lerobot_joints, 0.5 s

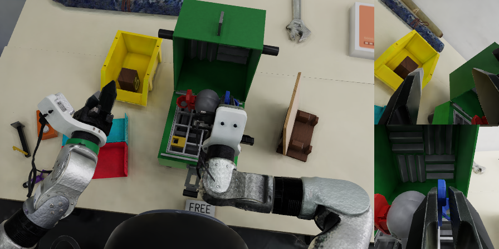R joints -74 -44 79 -25 73 -12 -89, 356 -50 180, 99 -6 -11, -7 -100 -3, 7. L joints -18 57 -12 -35 -97 -11 46, 348 187 194, 99 -2 -16, 10 -70 70, 47. Camera 81 -3 683, 40 4 -92, 11 -99 0
{"right_j1.pos": -73.7, "right_j2.pos": -44.0, "right_j3.pos": 79.3, "right_j4.pos": -25.3, "right_j5.pos": 72.7, "right_j6.pos": -12.3, "right_j7.pos": -89.1, "right_grip.pos": 9, "left_j1.pos": -18.0, "left_j2.pos": 56.8, "left_j3.pos": -12.3, "left_j4.pos": -34.9, "left_j5.pos": -96.9, "left_j6.pos": -11.0, "left_j7.pos": 46.4, "left_grip.pos": 58}

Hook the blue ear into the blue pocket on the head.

{"right_j1.pos": -72.2, "right_j2.pos": -43.5, "right_j3.pos": 77.9, "right_j4.pos": -25.0, "right_j5.pos": 72.1, "right_j6.pos": -10.5, "right_j7.pos": -88.7, "right_grip.pos": 0, "left_j1.pos": -18.0, "left_j2.pos": 56.8, "left_j3.pos": -12.3, "left_j4.pos": -34.9, "left_j5.pos": -96.9, "left_j6.pos": -11.0, "left_j7.pos": 46.4, "left_grip.pos": 58}
